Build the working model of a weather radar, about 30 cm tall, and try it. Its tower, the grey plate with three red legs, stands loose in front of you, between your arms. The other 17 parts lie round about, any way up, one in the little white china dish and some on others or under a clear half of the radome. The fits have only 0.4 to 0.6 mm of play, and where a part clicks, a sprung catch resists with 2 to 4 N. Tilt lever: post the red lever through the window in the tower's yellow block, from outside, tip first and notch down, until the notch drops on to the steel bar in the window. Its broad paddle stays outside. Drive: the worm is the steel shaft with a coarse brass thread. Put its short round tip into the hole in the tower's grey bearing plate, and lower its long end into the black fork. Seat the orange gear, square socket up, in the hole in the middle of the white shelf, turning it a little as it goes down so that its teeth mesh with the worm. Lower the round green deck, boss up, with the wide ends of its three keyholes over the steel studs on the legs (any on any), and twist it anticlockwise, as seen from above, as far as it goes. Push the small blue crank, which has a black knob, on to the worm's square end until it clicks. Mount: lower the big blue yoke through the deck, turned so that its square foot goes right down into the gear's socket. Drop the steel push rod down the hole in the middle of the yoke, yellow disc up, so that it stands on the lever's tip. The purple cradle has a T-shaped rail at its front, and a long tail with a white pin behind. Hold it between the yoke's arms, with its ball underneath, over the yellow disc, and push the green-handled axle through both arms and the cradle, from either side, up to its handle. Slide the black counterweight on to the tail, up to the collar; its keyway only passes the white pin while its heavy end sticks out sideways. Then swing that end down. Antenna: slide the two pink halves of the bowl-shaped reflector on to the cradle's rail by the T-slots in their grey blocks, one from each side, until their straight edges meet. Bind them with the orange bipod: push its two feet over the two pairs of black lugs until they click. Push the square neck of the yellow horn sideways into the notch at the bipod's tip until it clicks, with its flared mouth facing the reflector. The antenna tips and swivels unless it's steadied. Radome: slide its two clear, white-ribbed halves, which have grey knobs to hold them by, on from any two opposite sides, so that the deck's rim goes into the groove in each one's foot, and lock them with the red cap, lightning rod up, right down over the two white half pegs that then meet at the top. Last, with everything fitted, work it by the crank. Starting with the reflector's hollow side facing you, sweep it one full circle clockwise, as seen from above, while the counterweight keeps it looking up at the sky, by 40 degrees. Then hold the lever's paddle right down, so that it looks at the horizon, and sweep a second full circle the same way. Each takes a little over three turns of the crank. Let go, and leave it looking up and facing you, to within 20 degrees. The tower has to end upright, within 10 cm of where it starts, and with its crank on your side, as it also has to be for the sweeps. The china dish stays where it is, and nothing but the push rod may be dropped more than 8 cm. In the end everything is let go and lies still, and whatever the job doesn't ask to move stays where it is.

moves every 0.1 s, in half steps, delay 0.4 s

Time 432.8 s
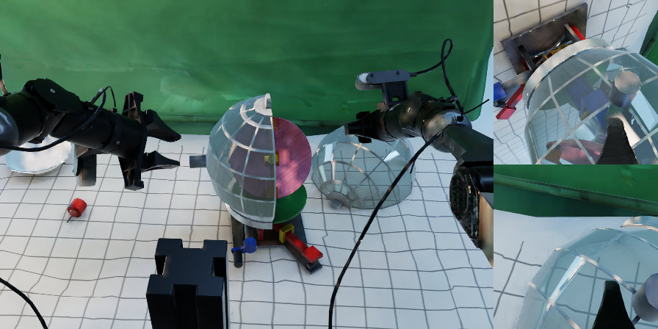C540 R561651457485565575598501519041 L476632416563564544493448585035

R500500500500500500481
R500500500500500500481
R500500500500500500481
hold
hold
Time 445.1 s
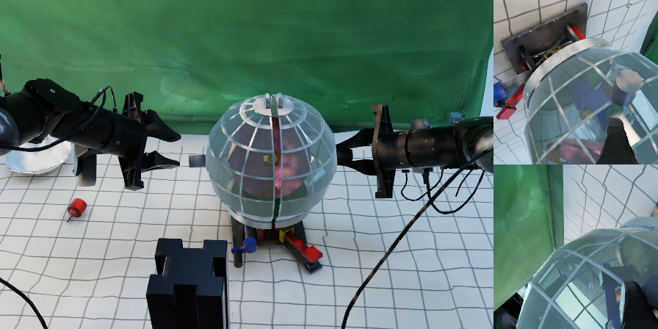C540 R542643426431552551502572431021 L476632416563564544493448585035

R492502500498498502490
R492502502496498500490
R492502504494498500490
R492502504494498500490
R492502504494498502490
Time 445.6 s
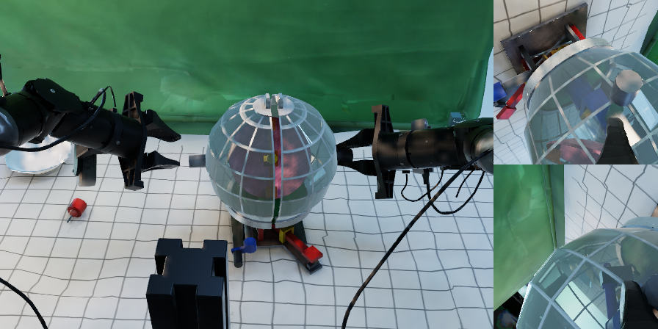C540 R543643426431551551502572431021 L476632416563564544493448585035

R492500504
R496500502
R498498500500500502490
hold
R498498498502500500490
R496498498
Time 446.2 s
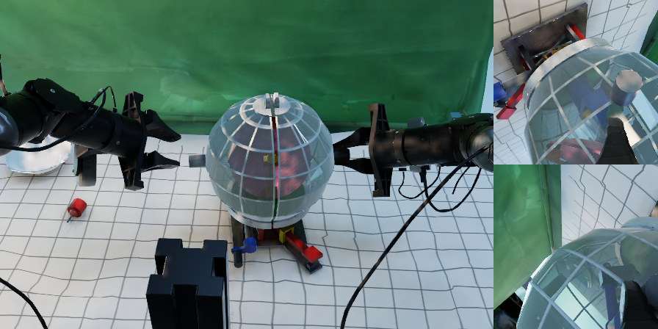C540 R541643426431553550504571430021 L476632416563564544493448585035

R494496500
R494494500500500498490
R492494500
R494494500
R496494500
R496494500
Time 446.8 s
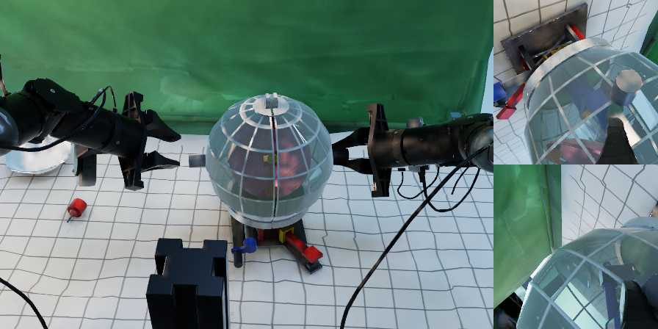C540 R541643426431552550504571430021 L476632416563564544493448585035

R496494500
R498494500
R498496502
R498496502
R498496502
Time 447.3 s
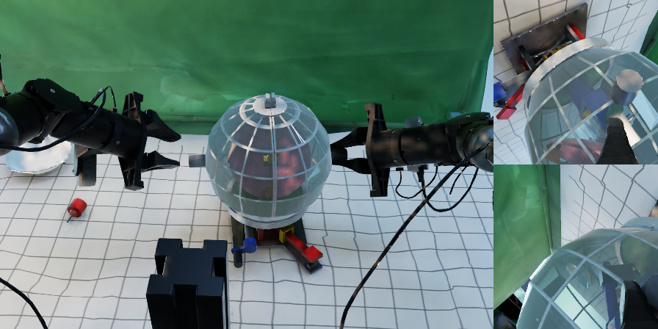C540 R540642426432553550504571430021 L476632416563564544493448585035

hold
hold
R500498500500500500516
R500498500500500500516
R500498500500500500512
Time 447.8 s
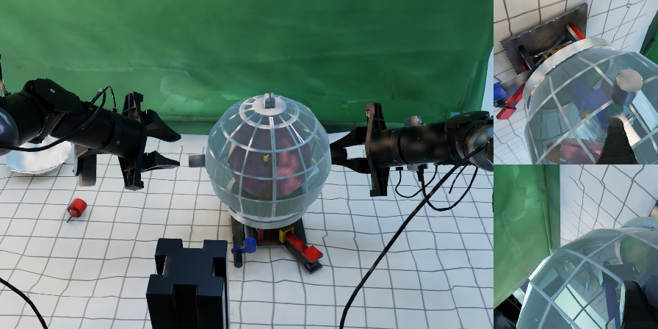C540 R540642426432554550504571430021 L476632416563564544493448585035

R508504500
R508506498
R506506498
R512502495
R518500491
R531490482
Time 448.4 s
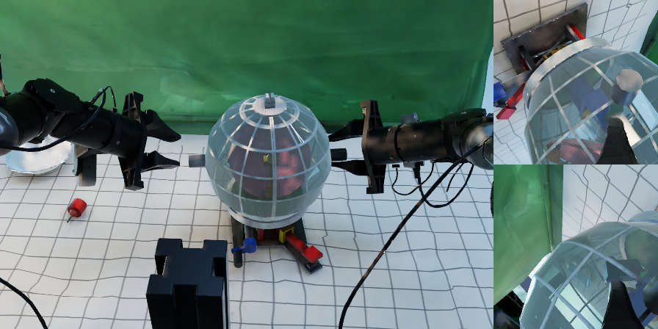C540 R539641426431553550505572431035 L476632416563564544493448585035

R539482472
R544476462
R546476457
R536484460
R528490466
R517500475
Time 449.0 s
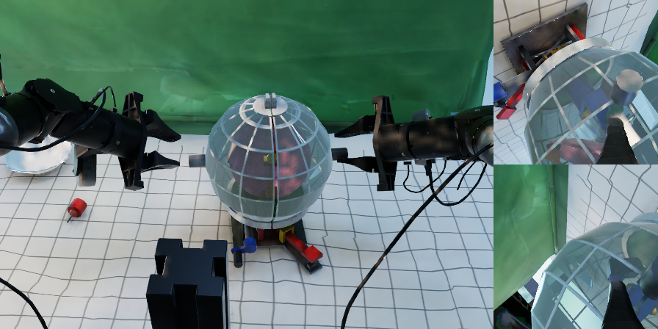C540 R544637424432552552504573431035 L476632416563564544493448585035

R507508482
R503512486
R501512488
R501512490
R501512490
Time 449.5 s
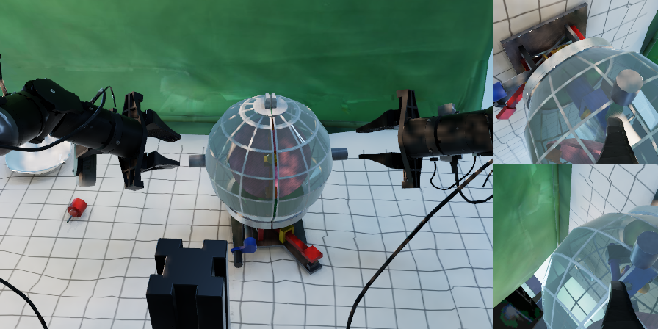C540 R550632420432552552504573432035 L476632416563564544493448585035

R502508492
R502506494
R500504498
R500502500
hold
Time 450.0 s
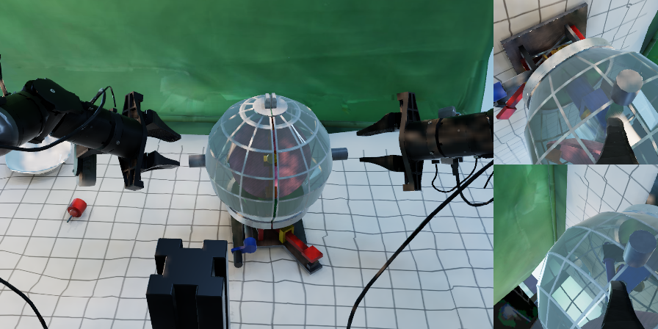C540 R550633419432553550504572430035 L476632416563564544493448585035

hold
L496506500502502506500
L490512503507506512500
L476524507513516523505
L465532512520524533505
L449544517527536547505
L439552523531544554500
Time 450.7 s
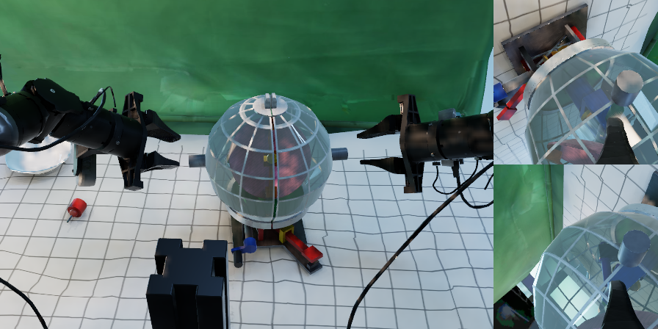C540 R550634419431553550504571430035 L475633415562565544494448585035

L431556524533550560500
L427556524531552562500
L425554522527556563506
L423552522525556563506
L421550518523560561500
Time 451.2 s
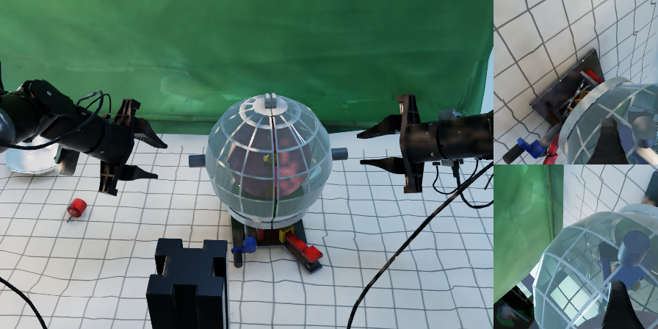C540 R550634419431553550504571430035 L465640418551574543530438572042

L419548516521560561500
L417546515517562561500
L417546515513562559500
L415544513511564559500
L414542511507564558500
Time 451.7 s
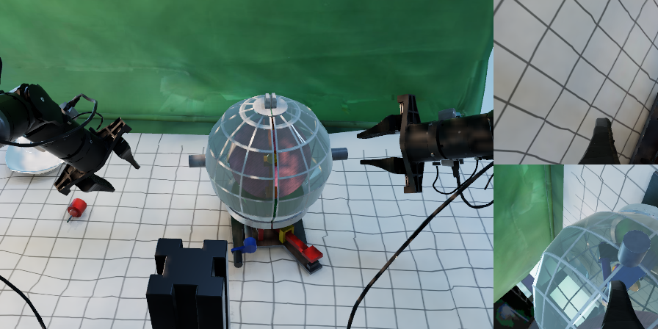C540 R550634419431553550505571430035 L451650421536584540574448543047

L422536508505560552500
L432530508502552544500
L450522505500540532500
L464518504499530524500
L480512505499518514500
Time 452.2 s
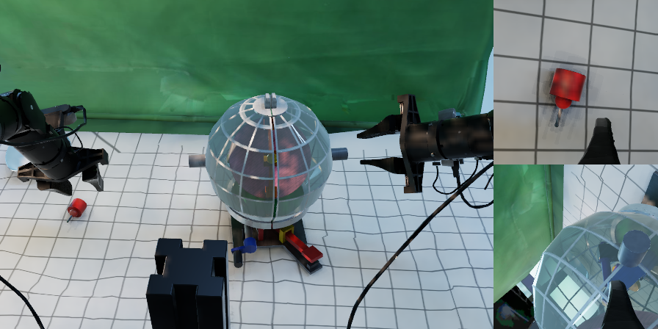C540 R550634419431553550505571430035 L432659423515592536599485497047

L490508505500508508500
L496506504
L498506504
L498504504
L498504504
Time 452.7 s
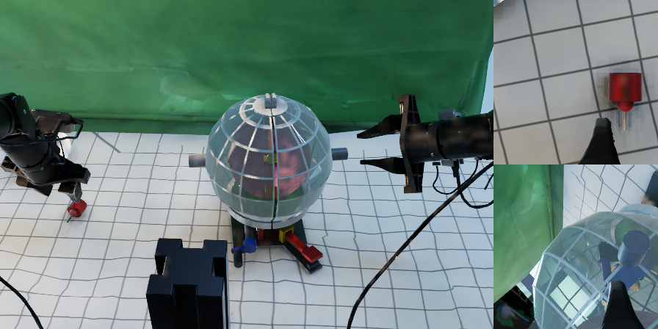C540 R550634419431553550505571430035 L425661423508594534598499479047

L500504504
L500504504
L500502504
hold
hold
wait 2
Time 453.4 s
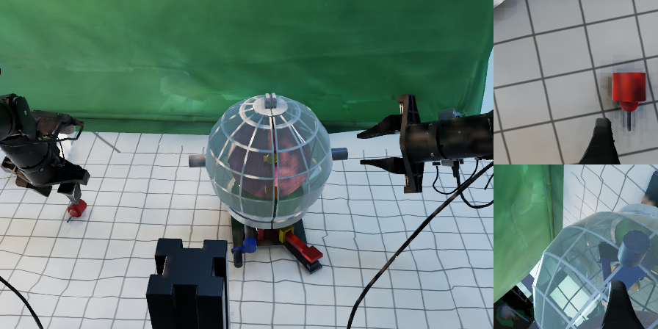C540 R550634419431553550505571430035 L425662423508594533598500478047

L502506502
L504512504
L506526508500502498500
L509536512
L511548513
L513554515
L513554515
L513550513
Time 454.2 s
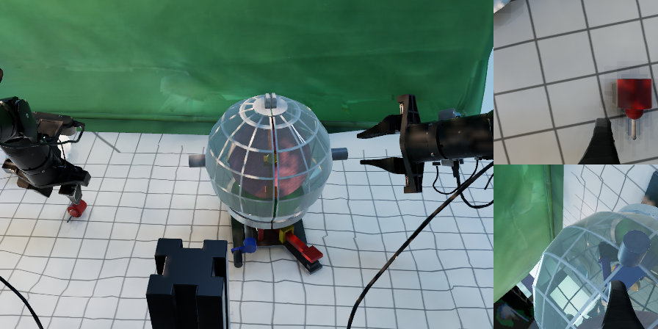C540 R550634419431553550505571430035 L424664425507594534597501478047

L511540509
L510530507
L510520505
L508512504
L508506502
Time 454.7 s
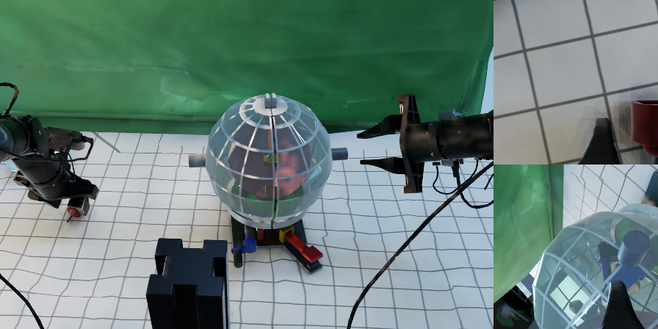C540 R550634419431553550505571430035 L425675428507594534597501477047

L508502502
L508500500
L508500500
L508500500
L506500500
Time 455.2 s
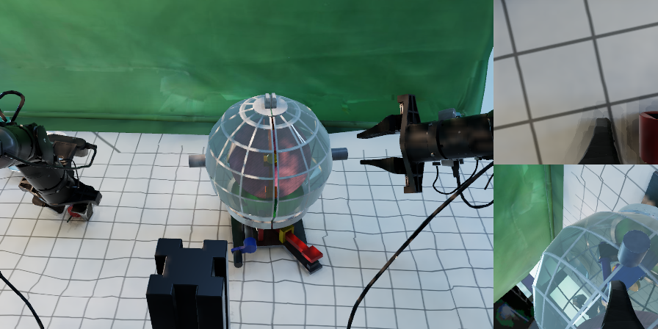C540 R550634419431553550505571430035 L426678429507594533597501477047

hold
hold
hold
hold
L500500500500500500471
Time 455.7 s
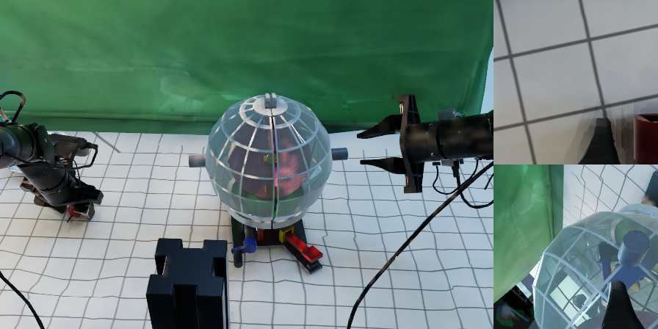C540 R550634419431553550505571430035 L426678429508594534597500477047

L500500500500500500471
L500500500498500500484
L500500500500500500493
L500500500500500500493
L500500498498500500493
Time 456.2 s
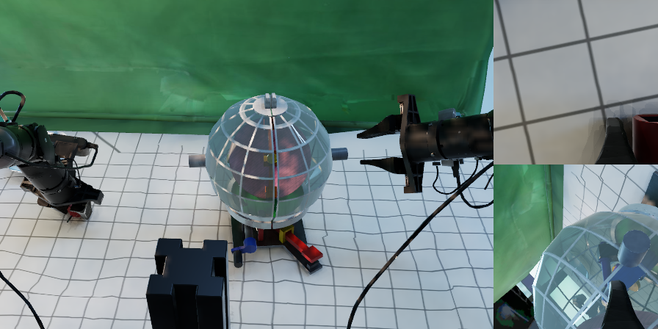C540 R550634419431553550505571430035 L426678429508594534597500477031

hold
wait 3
R508512498496506496500 L500494500
R516524493491510490500 L500486500
R539550488487524479500 L498464500
R559566483482534469500 L498444500
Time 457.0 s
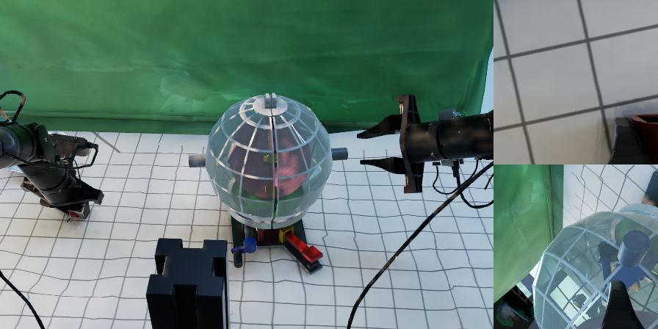C540 R550634419431553550505571430035 L427678429508594533597500477026

R593576475484548455500 L498408502
R616580468485556447500 L498382504504500502490
R634562463497560442500 L504372502504510506490
R642544460509560437500 L510374499505518512490
R630510461527552440500 L522396501507534522490
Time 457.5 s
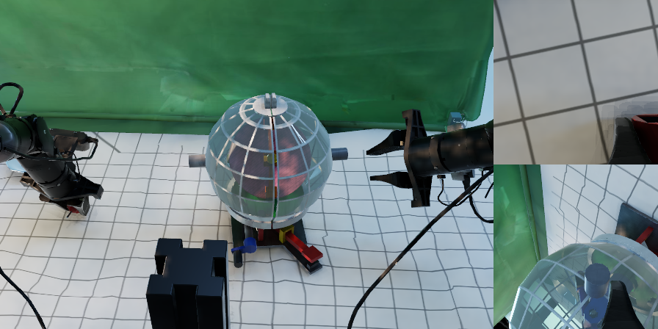C540 R558644415448567553505564423035 L427672429509594532597498477026

R614482462541542442500 L532414504510546530490
R573442472562524453500 L543434512514562537490
R539412480576510460500 L551446517516570543490
R479396481583488479500 L555448519517574547490
R430394474582470494500 L557448521519574547490
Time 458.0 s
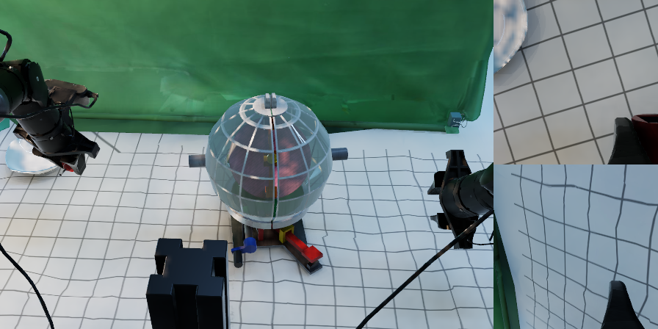C540 R585653406501575567501567425035 L431649431507594534592508462026

R389406456573454508500 L559448519517574549490
R369418443563446517500 L559450517517572551490
R360434430549442525500 L563448515517572553490
R357444420540440528500 L565446512519570553490
R375456417530444528500 L567442510519570553490
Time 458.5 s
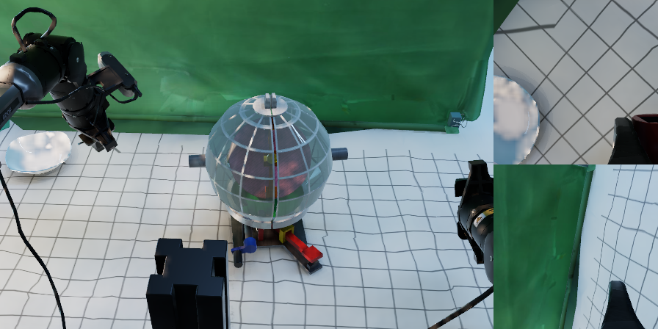C540 R583638399506533594516593466035 L444638435500590544555537425026

R389466418523450527500 L569440508519568555490
R418474434515462523500 L570438504521566557490
R441480449511472517500 L572436502521566557490
R464484470507482512500 L572434498523564559490
R479488481506490508500 L572432494523562561490
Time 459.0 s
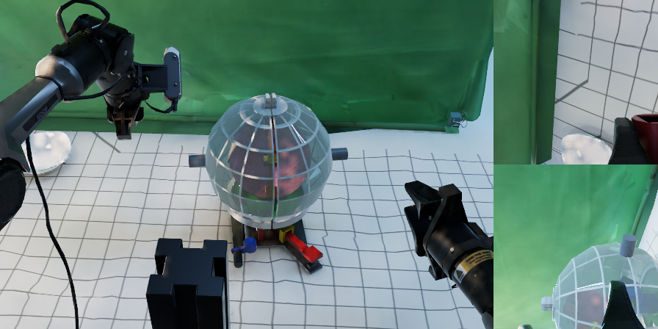C540 R557629385467507594507600495035 L460627438495582556495556417026

R487490489504494506500 L573438488526558565490
R491490490504496504500 L573444484526552567490
R494490492504496504500 L575452480528546571490
R494492492504496504500 L577458476530542572490
R494494492 L580460470534538572490
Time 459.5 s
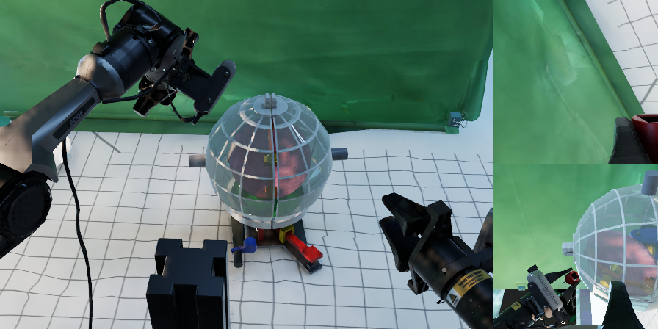C540 R551627380457502590501600498035 L475616437495572569443555439026

R496496494 L584458467536536570490
L584464467533530560490
L582472469529526553490
L567484478522516537490
L555490487515510523490
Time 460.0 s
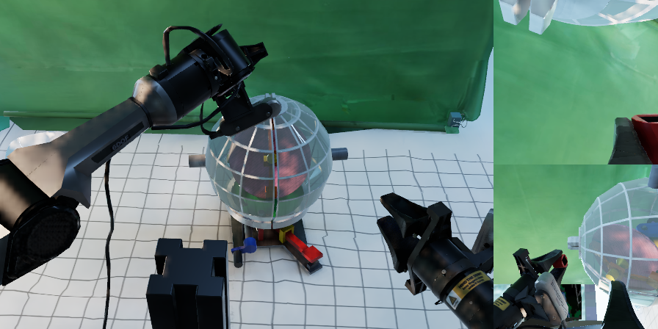C540 R550626379456500590499600500035 L494607431492553584407527474026

L534494496509502512490
L520496499504500508490
L506496502504498506490
L498494502
L494492502
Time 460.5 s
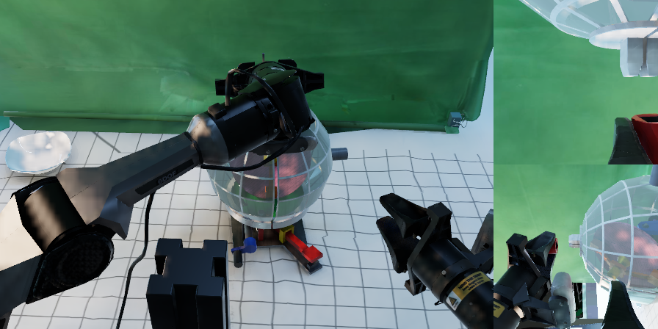C540 R550626378455499589499600500035 L512604426494537593400503493026

L494490502
L494492502
L496492502
L496494502
L496496500
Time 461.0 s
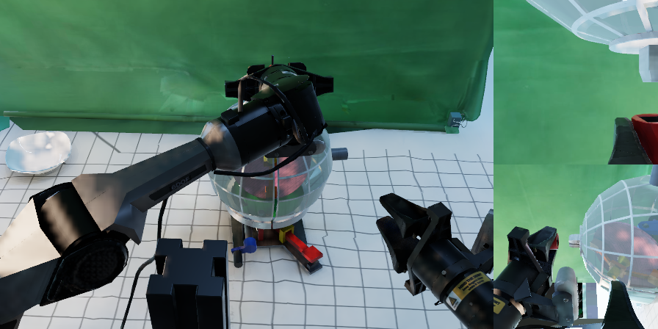C540 R550626378455499589499600500035 L513605426493537593400502492026

hold
hold
hold
hold
L500496498500502498490
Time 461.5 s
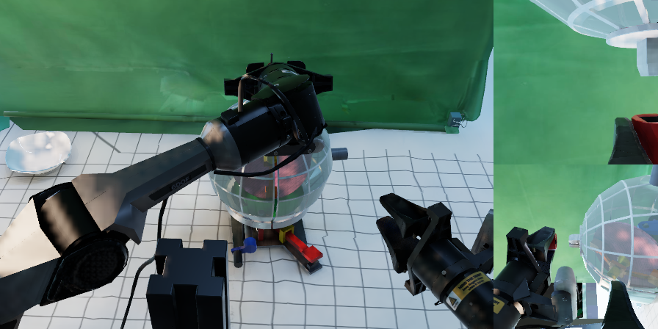C540 R550626378455499589499600500035 L513604426493535593400501492026

L500490498
L500494498
L502500500
L502508500502500498490
L504516500504500500490
L504516500
L506512500
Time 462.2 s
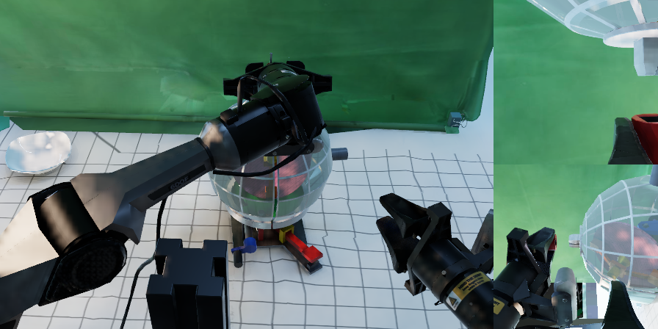C540 R550626378455499589499600500035 L512604426492535593400500492026

L508502500
L506496500
L506492498
L506494498
L506494498
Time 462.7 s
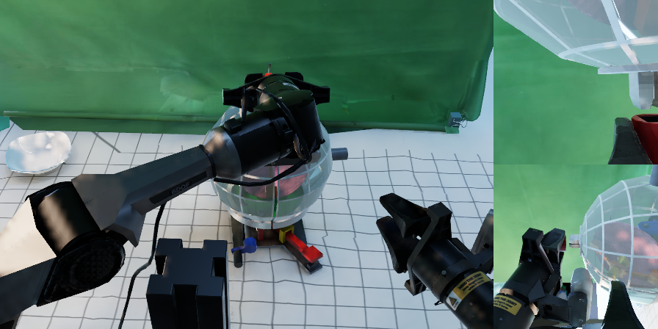C540 R550626378455499589499600500035 L512608426491534593400498491026

L506494500
L504494500
L502496500
hold
hold
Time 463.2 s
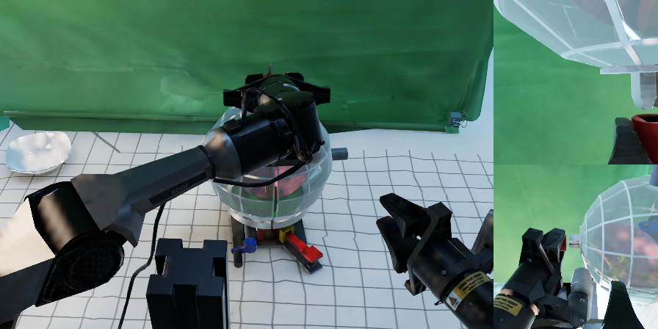C540 R550626378455499589499600500035 L512608426492534594400499491026

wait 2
L500506500502498500490
L500510502
L502512502
L502512502
L502512500
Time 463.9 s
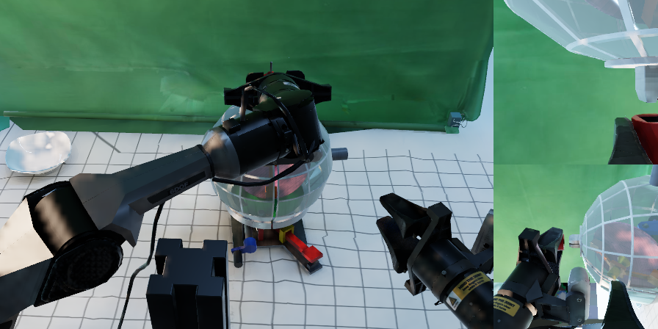C540 R550626378455499589499600500035 L512607426492534594400500492026

L502514500
L502512500
L502510500
L500508500
L500508500
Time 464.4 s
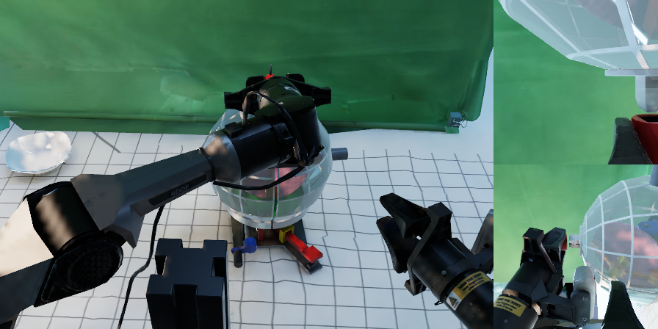C540 R550626378455499589499600500035 L512609426492533594400501491026

L500508500
L500506500
hold
hold
hold
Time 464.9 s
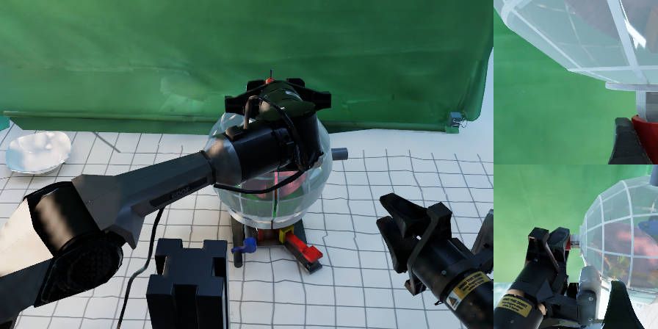C540 R550626378455499589499600500035 L512610426492533594400501491026

hold
L500506500
L500508502
L498510502
L498512502
L498510502
L498510502
L498508502
L498508502
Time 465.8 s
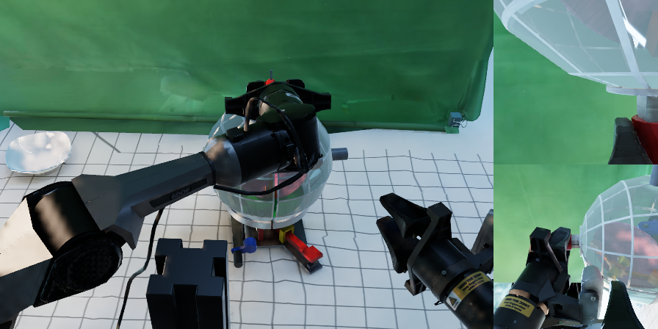C540 R550626378455499589499600500035 L512610426492532594400501491026

L498508502
L498508502
L498508502
L498508500
L498506500
L498506500
L498504500
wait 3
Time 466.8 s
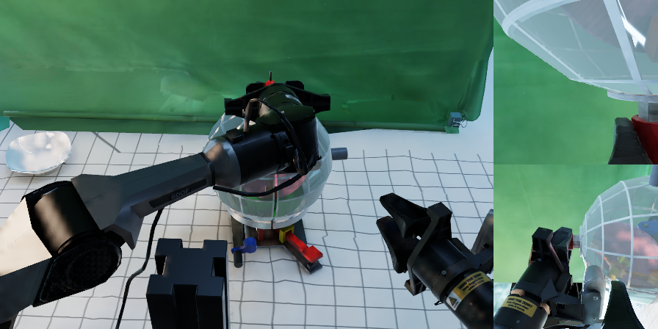C540 R550626378455499589499600500035 L512611426492532594400501491026

hold
L500504500
L500510500
L500516500
L500512500
L500502500
hold
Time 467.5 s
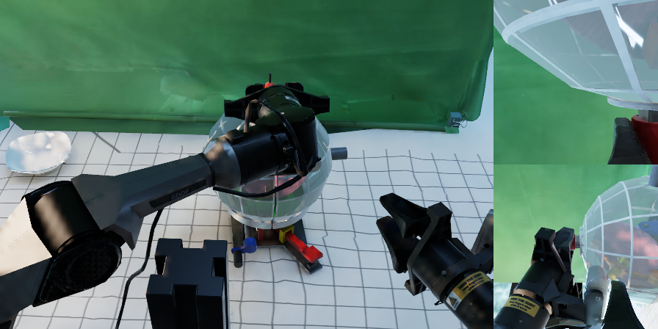C540 R550626378455499589499600500035 L512612426492533594400501491026

hold
hold
L502502500500500502516
L502502500500500502516
L500500500500500502511
hold
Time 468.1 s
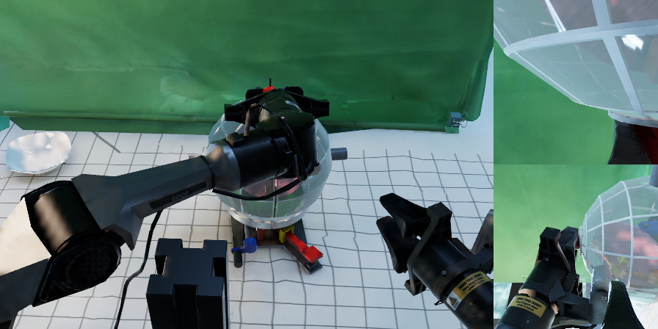C540 R550626378455499589499600500035 L512613426492533594400501492026

hold
hold
hold
L502500494
L503498486
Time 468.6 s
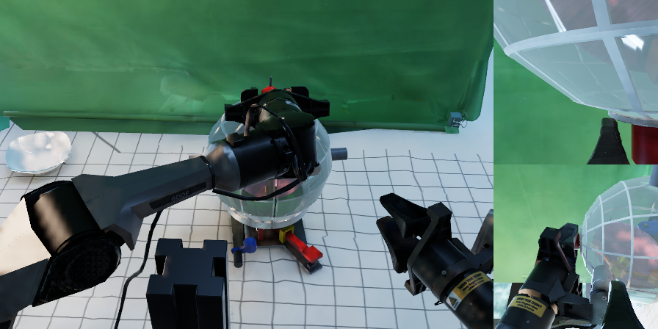C540 R550626378455499589499600500035 L512613426492532594400501492041

L504492468
L505486454498502500500
L507482440498504498500
L505476436496506496500
L501472446498506492500
L500470456498504492500
L497476474500502492500
L495482486
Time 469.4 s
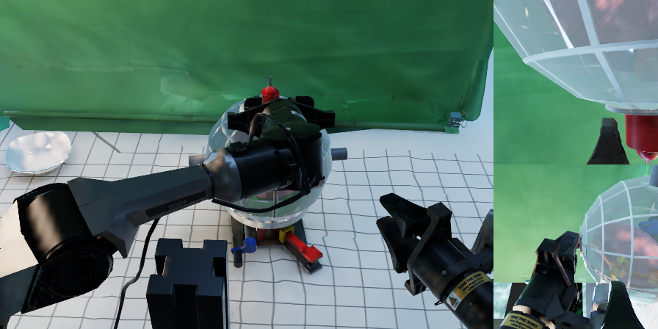C540 R550626378455499589499600500035 L514613417494534594400498494041

L496486494
L496486496
L498484498
L498484498
L498486498
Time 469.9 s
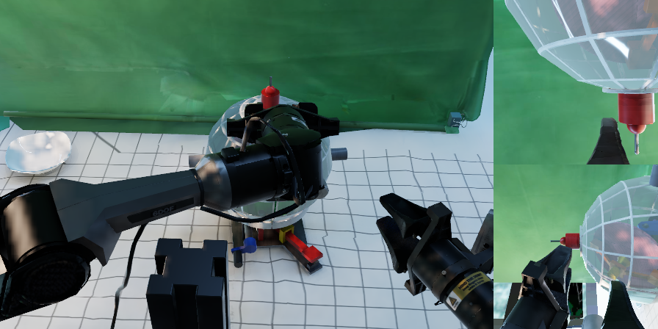C540 R550626378455499589499600500035 L514611412496536593400499496041

L498488498
L500492500
hold
hold
hold
hold
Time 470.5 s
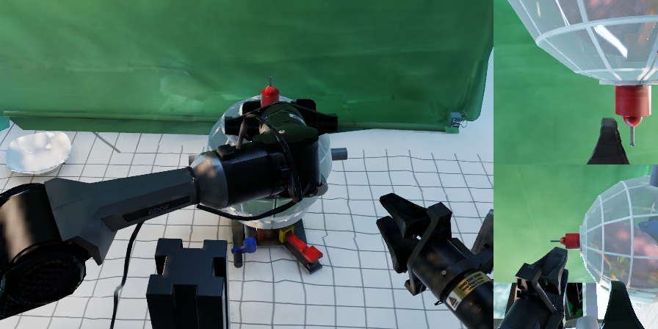C540 R550626378455499589499600500035 L514609412496535594400502496041

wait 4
R494500504502498494494 L493494490
R490502509503494486494 L487486481498504500500
R481506519508488471490 L468474460496508500500
R472510532514482457492 L451468445494510498500
R466518542519474443490 L442488433486514497500
R460524544524468433493 L440512429480516497500
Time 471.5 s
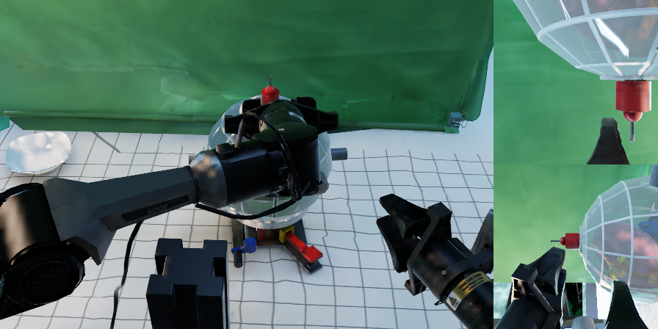C540 R549626378455499589501600501030 L513608411497535594400503496041

R458532544528462428490 L448560437470516496494
R460538544532462428493 L459598444464516494494
R466546542534460430494 L465630448457512490495
R468550538536458432500 L467646450453508489500
R472556534539456436495 L465646442451502485500
